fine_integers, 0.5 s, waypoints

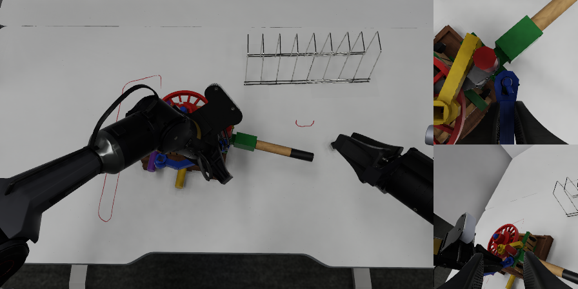R 255 -202 294, 71 65 -26, 35 -64 -68, 33. L 306 8 147, 24 -30 -92, -81 -59 -2, 11. Camera -7 -10 853, 42 1 -91, 2 -100 -1
25472,-20159,29436,-19840,407,-11043,3315,30559,828,14656,26092,-13389,5312,1134

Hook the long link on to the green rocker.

25464,-20150,29414,-19840,407,-11043,3370,31546,1234,14805,22292,-18268,4646,0
